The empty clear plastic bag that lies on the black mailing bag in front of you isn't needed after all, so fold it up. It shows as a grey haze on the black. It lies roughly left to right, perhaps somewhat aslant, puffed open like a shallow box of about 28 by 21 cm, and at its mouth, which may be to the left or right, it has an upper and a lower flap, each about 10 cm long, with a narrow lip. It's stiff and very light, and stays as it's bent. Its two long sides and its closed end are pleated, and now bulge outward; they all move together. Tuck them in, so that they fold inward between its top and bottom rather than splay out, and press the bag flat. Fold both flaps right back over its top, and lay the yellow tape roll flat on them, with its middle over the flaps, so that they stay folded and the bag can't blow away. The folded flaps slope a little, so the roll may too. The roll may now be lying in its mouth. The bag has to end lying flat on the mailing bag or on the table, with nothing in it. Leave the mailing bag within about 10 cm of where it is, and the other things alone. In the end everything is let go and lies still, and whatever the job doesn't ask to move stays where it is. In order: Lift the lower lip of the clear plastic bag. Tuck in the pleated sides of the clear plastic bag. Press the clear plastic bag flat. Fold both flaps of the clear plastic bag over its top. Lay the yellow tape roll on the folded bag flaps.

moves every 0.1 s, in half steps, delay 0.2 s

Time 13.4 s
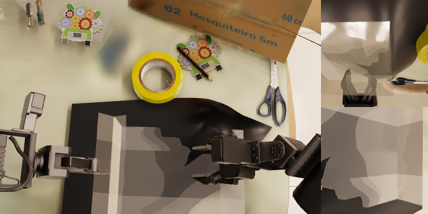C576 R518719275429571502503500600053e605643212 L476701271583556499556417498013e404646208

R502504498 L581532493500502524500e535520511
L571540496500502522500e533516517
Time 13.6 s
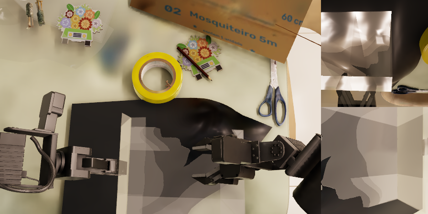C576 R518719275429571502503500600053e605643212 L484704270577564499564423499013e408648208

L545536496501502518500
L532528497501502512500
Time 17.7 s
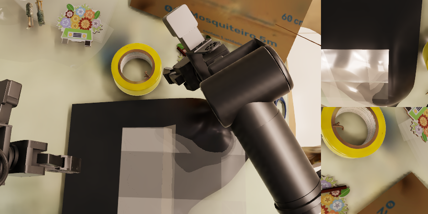C576 R508708329468586540579501562053e560652239 L458692271565576499576435498013e387630210

R434526543
R437528539e484460571
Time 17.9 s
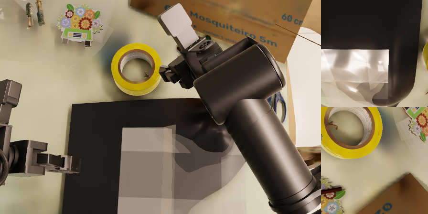C576 R504711332469586541579499561053e557650242 L458692271565576499576435498013e387630210

R457526539
R480536528
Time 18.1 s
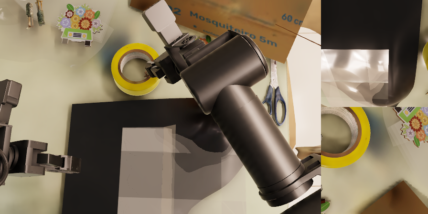C576 R495714335468586540579501561053e554647248 L458692271565576499576435498013e387630210

R491542515
R498542504
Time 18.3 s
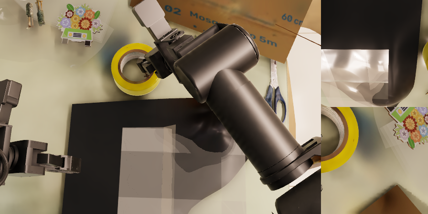C576 R493717339468586541579500561053e553644252 L458692271565576499576435498013e387630210

R498538502
R498520502
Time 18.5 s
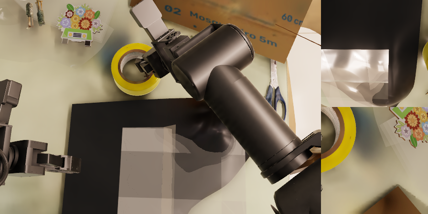C576 R493722339469586540579500561053e553642255 L458692271565576499576435498013e387630210

R502506500
hold
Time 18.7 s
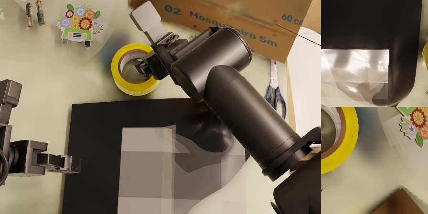C576 R493725339469586540579500562053e553641256 L458692271565576499576435498013e387630210

hold
hold
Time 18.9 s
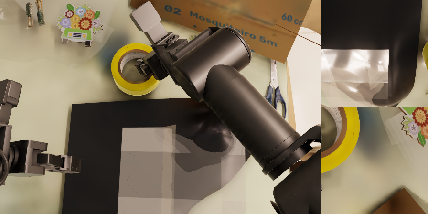C576 R493724339469586540579500562053e552641256 L458692271565576499576435498013e387630210

R496500500498498500460
R496498502498498500460
R500496504500500500460
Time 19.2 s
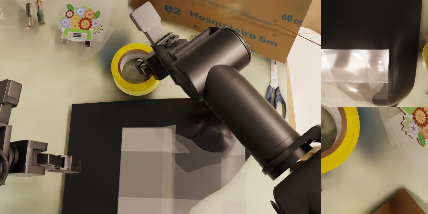C576 R492725339469586540579500562043e552641256 L458692271565576499576435498013e387630210

R498500500500500500473
R498482500500500502473
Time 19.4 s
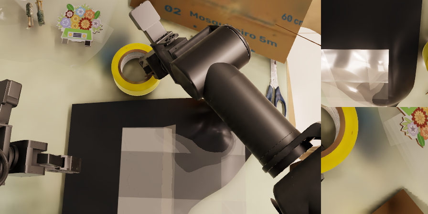C576 R492724340469586540578500562028e552640257 L458692271565576499576435498013e387630210

R498462500498500502473
R500426502e533492513
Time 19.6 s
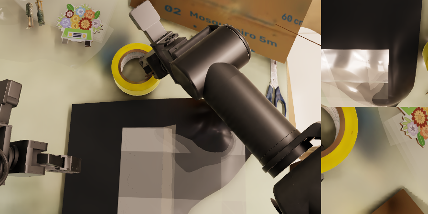C576 R492723339469587539578500562028e553640257 L458692271565576499576435498013e387630210

R498400504e539488517
R500400494504496498490
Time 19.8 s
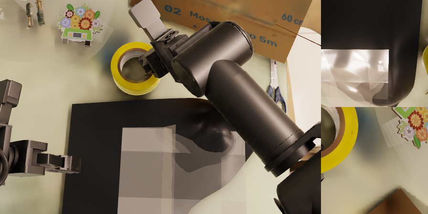C576 R492718338469587538579502561028e556640257 L458692271565576499576435498013e387630210

R498418474502494498490
R497452436500492498490
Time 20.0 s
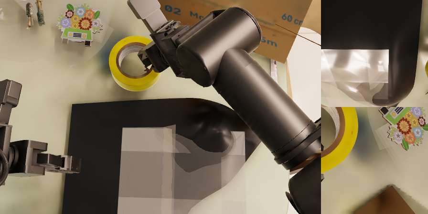C576 R493707338469587539578500562028e559640258 L458692271565576499576435498013e387630210

R500476408500490496490
R500496378497486494490e540534449
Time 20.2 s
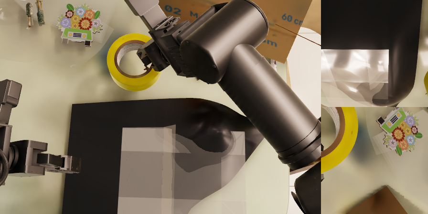C576 R493701333470587539577498564028e561642255 L458692271565576499576435498013e387630210

R499500365497484494490e539532445
R503504364499482490490
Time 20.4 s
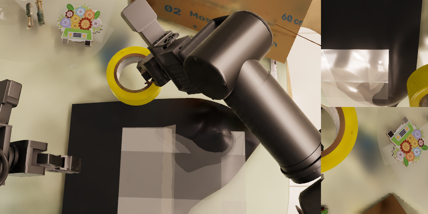C576 R492700320470588536574497568028e564645251 L458692271565576499576435498013e387630210

R498504357497482492490
R497504367497484494490
